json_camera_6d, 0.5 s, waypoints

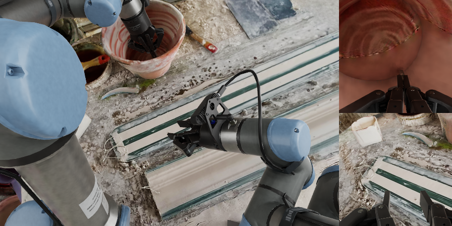R 20 47 652, -66 0 75, 55 -68 48, 42. L -52 -201 822, 34 55 76, 94 -26 -23, 2. Camera 767, -6 -37 -93
{"right": {"position": [0.020, 0.047, 0.652], "rotation": [-0.513, -0.730, -0.451, 0.552, -0.683, 0.478], "gripper": 0.042}, "left": {"position": [-0.052, -0.201, 0.822], "rotation": [-0.072, -0.796, 0.601, 0.937, -0.261, -0.233], "gripper": 0.002}}

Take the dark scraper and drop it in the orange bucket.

{"right": {"position": [0.020, 0.047, 0.652], "rotation": [-0.513, -0.730, -0.452, 0.553, -0.683, 0.477], "gripper": 0.042}, "left": {"position": [-0.052, -0.201, 0.822], "rotation": [-0.074, -0.795, 0.602, 0.936, -0.263, -0.233], "gripper": 0.042}}
